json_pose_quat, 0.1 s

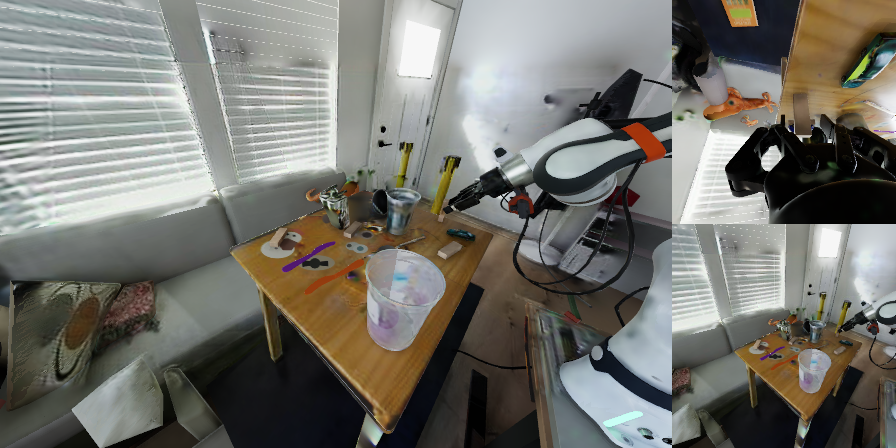R 425 -207 56, 67 0 -74, 0 100 0, 58. Camera 392 505 371, 47 -70 -54, -83 -56 1
{"arm": {"position": [0.425, -0.207, 0.056], "rotation": [0.357, 0.002, 0.934, 0.001], "gripper": 0.058}}

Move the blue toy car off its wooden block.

{"arm": {"position": [0.424, -0.206, 0.058], "rotation": [0.357, 0.003, 0.934, 0.002]}}
